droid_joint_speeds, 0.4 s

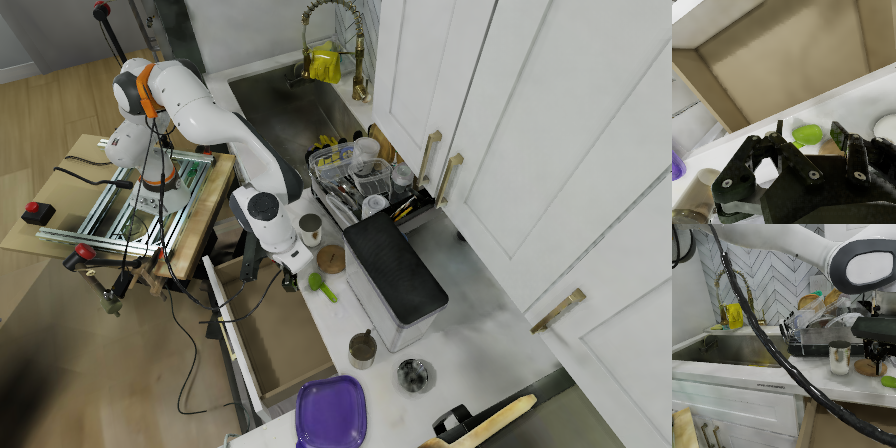R joints -7 24 -29 -98 21 124 -53, 588 -347 58, 11 2 -99, -15 99 0, 64. Camera 796 -838 1092, -10 55 -83, 98 18 -1

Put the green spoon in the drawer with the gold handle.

[0.00, 0.09, 0.03, 0.15, 0.00, -0.09, -0.02, 0.25]
